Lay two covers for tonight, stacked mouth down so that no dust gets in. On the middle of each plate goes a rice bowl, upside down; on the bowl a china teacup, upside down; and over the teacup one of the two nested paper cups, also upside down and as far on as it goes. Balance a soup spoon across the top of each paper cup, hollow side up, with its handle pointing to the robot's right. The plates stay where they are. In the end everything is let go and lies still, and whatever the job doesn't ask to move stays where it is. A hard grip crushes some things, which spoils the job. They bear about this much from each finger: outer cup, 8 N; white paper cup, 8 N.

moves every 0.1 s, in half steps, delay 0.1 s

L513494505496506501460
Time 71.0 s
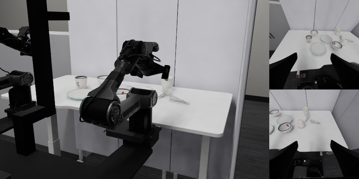C515 R522555499535555576591500459100 L389544557547546575586493450100

L524486511491510502460
L558478526478520506460
L586470538470530508465
L609488548459536512478
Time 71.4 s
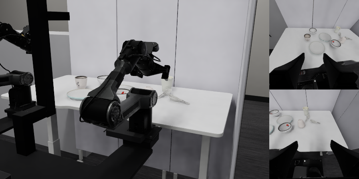C515 R522555499535555576591500459100 L393543559549555568583492446048

L620506555454536517492
L626534554451532523500
L626550554453528529500
L622564551460526529500
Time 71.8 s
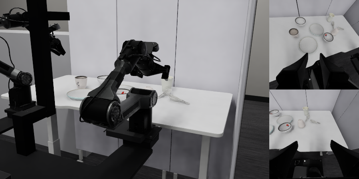C515 R522555499535555576591500459100 L412545568552576538572484433034

L623570545462526525500
L625574538467524520500
L626576534472522517500
L624580531479518512500
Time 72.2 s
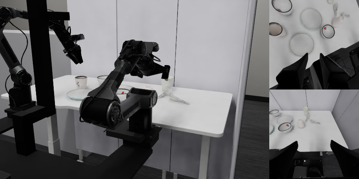C515 R522555499535555576591500459100 L431557576541590512566480428034

L625582529482516507500
L623586527487514504500
L623588525489512502500
L618584522492510498500
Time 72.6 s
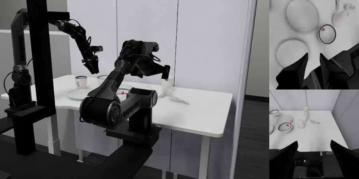C515 R522555499535555576591500459100 L450572582535593499561476424034

L610580520495510497500
L587560514497506495500
L566544507499504496500
L538522502
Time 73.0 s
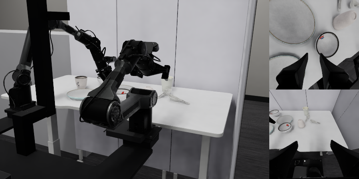C515 R522555499535555576591500459100 L466585585535594495557474422034

L520508500
L513500498
L509498498
L509498498
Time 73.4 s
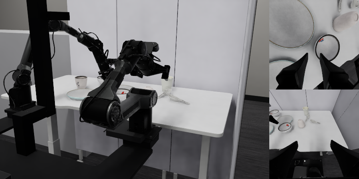C515 R522555499535555576591500459100 L468588586535593495557474422034

L509498498
L507498497
L505498497
hold
hold
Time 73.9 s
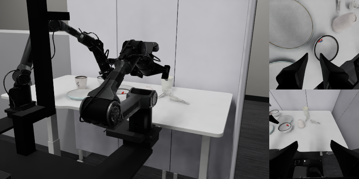C515 R522555499535555576591500459100 L469587585536593495556473422034

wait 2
L504508501
L506514499
L513530496
L520542494500502500500
L520546494
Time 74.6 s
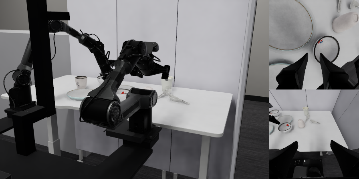C515 R522555499535555576591500459100 L471590585536593495556473422034

L517542495
L513528498
L510516500
L506506501
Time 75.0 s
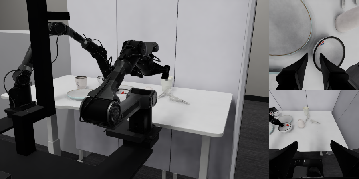C515 R522555499535555576591500459100 L473597584536593494556473421034

hold
hold
hold
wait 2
L500500500500500500467
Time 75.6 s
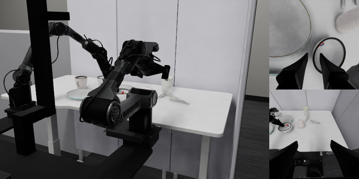C515 R522555499535555576591500459100 L474597584536593494556473421034

L500502500500500500467
L498502500500500500481
L498500500500500500490
L498500500500500500490
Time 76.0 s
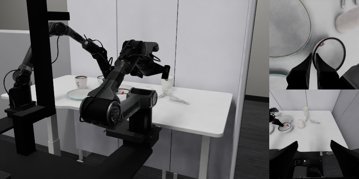C515 R522555499535555576591500459100 L474597584536593494555473421011

L498500500498500500490
R493488513497496505500 L498492498
R487474524494492511500 L498482498
R476444558489482522500 L498466498492490498490
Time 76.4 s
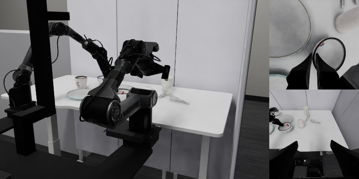C515 R521555500533556576591501459100 L474597584537593494555473421011

R468420587485474532500 L501452496484480497490
R462412619485470536500 L507444497471464492490
R460414635486470538500 L513444498462450488490
R462426647488474538500 L513448505453442489490
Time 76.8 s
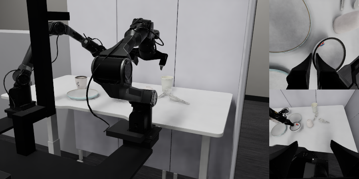C515 R516545514512568572595514472100 L474594582538592489563466430011

R463436652490478539500 L511454504447438489490
R462450658493478535500 L511454506445438489490
R464460660496478532500 L511456506443438490490
R461472662498480530500 L510454512441440490490
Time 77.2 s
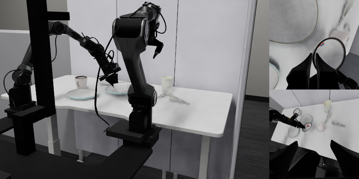C515 R510536538487574566593532481100 L476589583548586480579448467011

R461478663498482530500 L511452516441440490490
R459490663500486531500 L513448525441440488490
R457494661502486529500 L516446532442440486490
R457504661505488527500 L516440540442440484490
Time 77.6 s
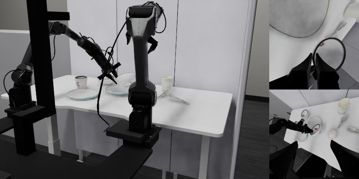C515 R504535565468573561587548488100 L478583587560576474580442514011

R458512659507490528500 L515434546440442482490
R462524658507494526500 L512430553441444480490
R465534654507496524500 L509428557441446478490
R473546645508498522500 L507424558440448476490
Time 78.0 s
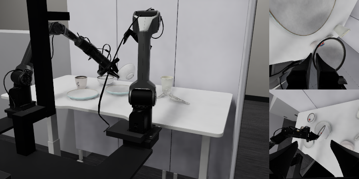C515 R497540591454567559579561492100 L481576595574562476563447557011

R477552636509500518500 L504422560438450473490
R485542605507500514500 L501422555438454471490
R490532580508500510500 L498424553440460472490
R493510544507500506500 L496434538454472476490
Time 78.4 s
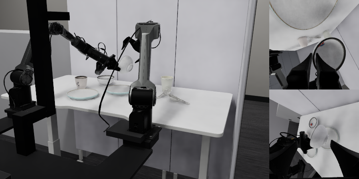C515 R493550611448561560572569492100 L481567606587546483535465587011

R498496522508500502500 L497446524463480480490
R498490510 L500460510480492486490
R498488508 L500468500490498490490
R499488506 L501474494496504491490
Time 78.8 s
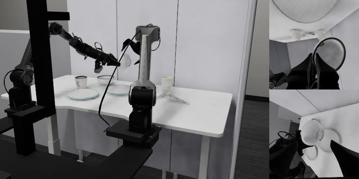C515 R492552614447560561571570493100 L480562612592537489520479596011

R499490506 L502476492497504493490
R501492504 L502478492497504493490
R499494504 L502476492499504494490
L501478494499504494490
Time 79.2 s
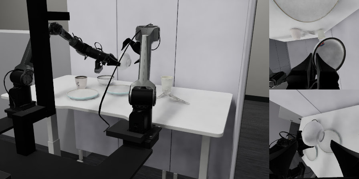C515 R492551615447559561571570494100 L480562612592536488520481596011

L501482496
L500486498
L500490500
L500492502
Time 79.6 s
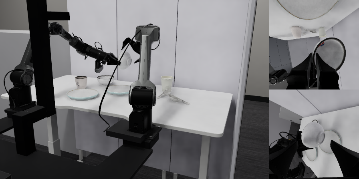C515 R492550615447558562571570495100 L481560611593534486521481596011

L500494502
hold
hold
hold
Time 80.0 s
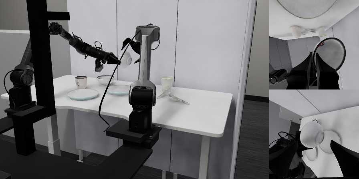C515 R492550615447558562571570495100 L481559611593534486521481596011

hold
R497500504
R493500507498498498500
R485506515
R480514520
R478524520
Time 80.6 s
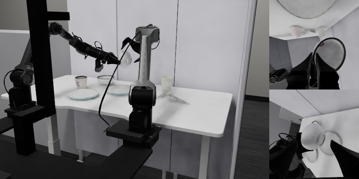C515 R491550618448558563572570496100 L481559611593534486521481596011

R480530520
R489526514
R496518511
R500512508
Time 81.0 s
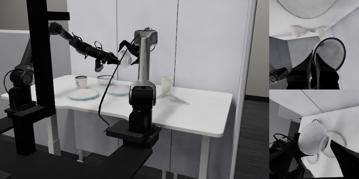C515 R487554620446559561572570496100 L481559611593534486521481596011

R501506506
R499508506
R496508507
R496510509
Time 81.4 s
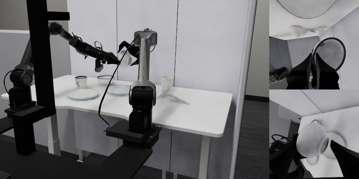C515 R487556622447559561572570496100 L481559611593534486521481596011

R496510509
R496508507500498500500
R497506504502498502500
R500500500506494509500
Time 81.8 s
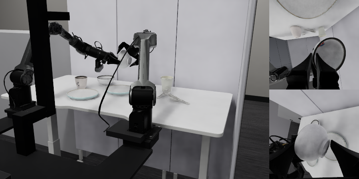C515 R485557623446559561572570496100 L481559611593534486521481596011

R503496495509490516500
R507496493512488523500
R510494490513486527500
R506498489510488522500
